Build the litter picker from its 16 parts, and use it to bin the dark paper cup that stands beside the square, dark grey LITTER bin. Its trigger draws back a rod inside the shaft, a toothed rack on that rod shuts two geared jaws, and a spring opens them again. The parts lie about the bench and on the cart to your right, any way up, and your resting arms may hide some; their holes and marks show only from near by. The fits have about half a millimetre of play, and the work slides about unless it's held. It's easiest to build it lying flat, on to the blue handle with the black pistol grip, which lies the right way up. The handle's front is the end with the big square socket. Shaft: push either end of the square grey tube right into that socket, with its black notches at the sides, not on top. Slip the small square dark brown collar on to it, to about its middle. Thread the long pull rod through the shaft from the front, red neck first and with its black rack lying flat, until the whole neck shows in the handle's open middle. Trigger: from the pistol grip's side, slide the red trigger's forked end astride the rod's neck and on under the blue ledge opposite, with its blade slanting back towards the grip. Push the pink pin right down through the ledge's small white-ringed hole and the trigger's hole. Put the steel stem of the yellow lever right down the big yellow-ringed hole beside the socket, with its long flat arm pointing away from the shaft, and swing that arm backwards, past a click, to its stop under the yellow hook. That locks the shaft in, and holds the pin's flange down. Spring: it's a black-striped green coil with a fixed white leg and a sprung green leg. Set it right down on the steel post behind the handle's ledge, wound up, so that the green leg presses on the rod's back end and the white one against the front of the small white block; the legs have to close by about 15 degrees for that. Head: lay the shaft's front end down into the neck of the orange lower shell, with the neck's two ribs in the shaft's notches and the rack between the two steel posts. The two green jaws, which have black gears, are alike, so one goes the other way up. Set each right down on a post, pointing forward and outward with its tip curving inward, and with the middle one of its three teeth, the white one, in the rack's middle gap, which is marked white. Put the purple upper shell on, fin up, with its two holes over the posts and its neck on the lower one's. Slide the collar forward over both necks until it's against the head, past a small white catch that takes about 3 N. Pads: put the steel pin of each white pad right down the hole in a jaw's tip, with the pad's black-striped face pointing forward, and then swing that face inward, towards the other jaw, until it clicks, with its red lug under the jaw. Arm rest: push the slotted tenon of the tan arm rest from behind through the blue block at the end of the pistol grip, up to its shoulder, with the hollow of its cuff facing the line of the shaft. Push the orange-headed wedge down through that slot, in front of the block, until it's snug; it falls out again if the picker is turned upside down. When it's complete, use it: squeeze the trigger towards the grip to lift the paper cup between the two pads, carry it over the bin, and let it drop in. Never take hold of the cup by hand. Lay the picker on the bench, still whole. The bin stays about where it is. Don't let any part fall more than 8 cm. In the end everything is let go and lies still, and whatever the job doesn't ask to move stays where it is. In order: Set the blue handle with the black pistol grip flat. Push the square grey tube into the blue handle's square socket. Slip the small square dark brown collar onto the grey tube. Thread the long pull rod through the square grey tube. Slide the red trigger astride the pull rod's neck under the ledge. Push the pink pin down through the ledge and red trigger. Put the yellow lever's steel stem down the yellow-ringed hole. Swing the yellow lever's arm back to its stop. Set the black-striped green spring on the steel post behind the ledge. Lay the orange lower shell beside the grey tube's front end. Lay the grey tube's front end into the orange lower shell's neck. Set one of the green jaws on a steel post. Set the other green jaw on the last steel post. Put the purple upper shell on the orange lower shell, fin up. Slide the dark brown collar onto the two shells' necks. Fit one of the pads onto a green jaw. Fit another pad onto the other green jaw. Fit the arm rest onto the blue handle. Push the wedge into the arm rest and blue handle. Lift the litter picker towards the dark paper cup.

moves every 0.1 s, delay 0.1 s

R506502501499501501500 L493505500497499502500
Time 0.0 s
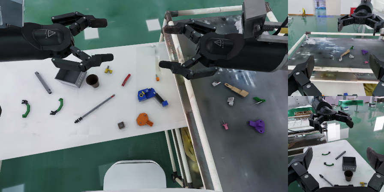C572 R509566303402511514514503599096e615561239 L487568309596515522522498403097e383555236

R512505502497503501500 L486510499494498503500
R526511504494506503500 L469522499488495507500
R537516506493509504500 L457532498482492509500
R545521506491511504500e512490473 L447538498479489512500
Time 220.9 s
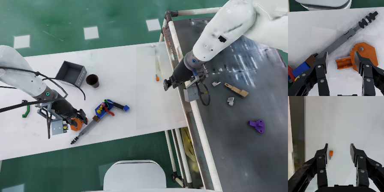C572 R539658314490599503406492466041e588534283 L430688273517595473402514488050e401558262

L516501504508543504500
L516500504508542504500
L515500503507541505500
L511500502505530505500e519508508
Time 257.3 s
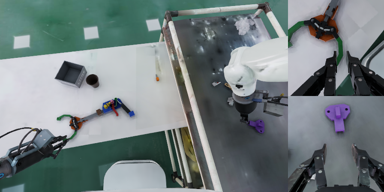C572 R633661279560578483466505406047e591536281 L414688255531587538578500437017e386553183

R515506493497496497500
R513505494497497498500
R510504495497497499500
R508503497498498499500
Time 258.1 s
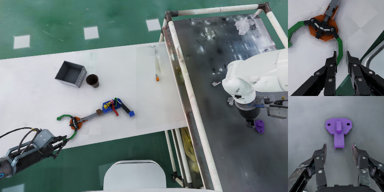C572 R641663276566573483474501403047e590541280 L414688255531587538578500437017e386553183

R505502498
R502501499
hold
hold
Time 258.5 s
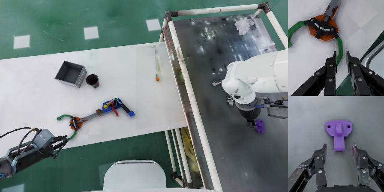C572 R643664276567572483475500403047e590542280 L414688255531587538578500437017e386553183

R501504499
R503507498
R506510497
R508511497
R507508497
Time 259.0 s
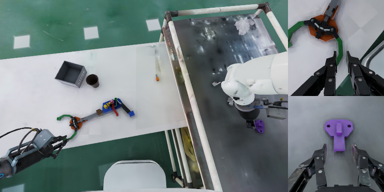C572 R644667275567573483475500403047e590544280 L414688255531587538578500437017e386553183

R507507497
R507506498
R507506497
R506505497
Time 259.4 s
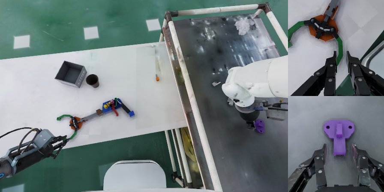C572 R647670274567573483475500403047e590546279 L414688255531587538578500437017e386553183

R504503498
R504503499
R505504499
R504503498
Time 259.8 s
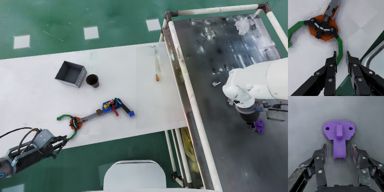C572 R648671274567573483475500403047e590547278 L414688255531587538578500437017e386553183

R503501498500500500460
R502500499500500500460
R501500500500500500464
R500500500500500500478
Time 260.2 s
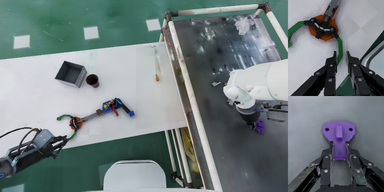C572 R649672274567573483475500403023e591548277 L414688255531587538578500437017e386553183

R501500500500500500477
R500500500500500500477
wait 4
R493496501502503501490 L504499503498497496500
R486492503503506502490 L508497506497493493500
R469482507507514505490 L518494512493485485500
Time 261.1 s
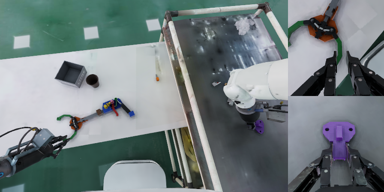C572 R647671274565573482472501404024e591546278 L414688256533587537580496440017e385554185

R457475510510520506490 L527493514488479479500
R449470514512523507490 L530490520485478476500
R447469514512525507490 L531489521484478476500
R446468515511526507490 L532489522482478477522
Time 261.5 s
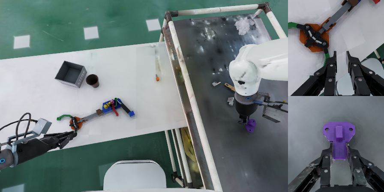C572 R629662276552582475446509416023e593535280 L424685262547581534587462469017e384558194

R446468514510526506490 L534489521481480477522
R445468514510527506490 L537488523478480477517
R444469514509527506490 L540488523475480478505
R445469515508528506490 L543487526473481480500
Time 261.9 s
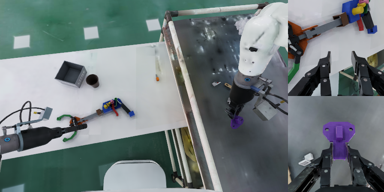C572 R607650280534589471418513445023e594524281 L437681271562573528573433513039e386565210

R445469514507528505490 L544487525470481480500
R444473514506528505490 L545486526469482483500
R443477513505528506490 L547487526467483486500
R444486513503528505490 L546487526468484491500
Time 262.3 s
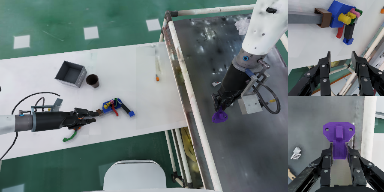C572 R584639285515594469402510484023e593517281 L453676282574565518542434562039e393570231

R444493513502528505490e491491505 L545487526467484493500e519498540
R443504512502529505490e491498505 L544487525468483497500
R443510514502529505490 L545487526468483499500e516494531
R444520512500529506490 L543488525470482502500
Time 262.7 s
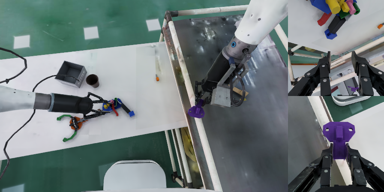C572 R562638289495595470404504527023e590516283 L469670292577564507516471594039e400570248

R443527511499529506490 L542488527473483503500
R443531510497529506490 L530492517481488504500
R442532510497529506490 L520495512490493503500
R442533509495529506490 L507500504496497502500
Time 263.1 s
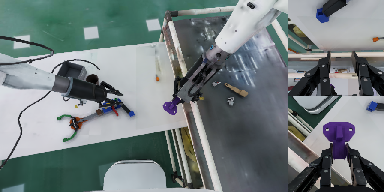C572 R542647294478594474420498561023e589522284 L482666301574567502495503600039e404567256

R442532508495528507490 L503501501
R442532509494529507490
R442531508493529507490
R445530508492528507490e488541495
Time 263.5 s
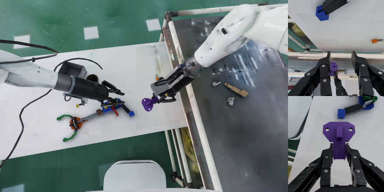C572 R517661299458589482458499591023e585536284 L484666302573568501491507599039e404567257

R447529507492526507490e487542493
R462523504494518505490
R474516500496511504490
R486506501498505502490
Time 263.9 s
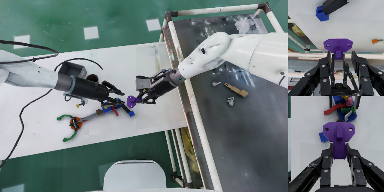C572 R499671302447584489489506599023e582549282 L484666302573568501492507599039e404567257

R494502500
R497499500
R498499499
R499499500
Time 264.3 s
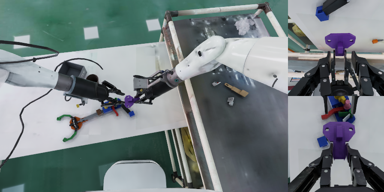C572 R497673302446584490491507599023e580551281 L484666302573568501492507599039e404567257

R499499500
hold
hold
hold
hold
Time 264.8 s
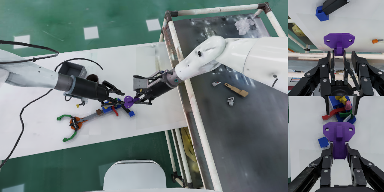C572 R497672301446583489491507599023e580551281 L484666302573568501492507599039e404567257

L502502500500500500489
L505504499500500500489
L509507498500500500486
L510509497499500500491
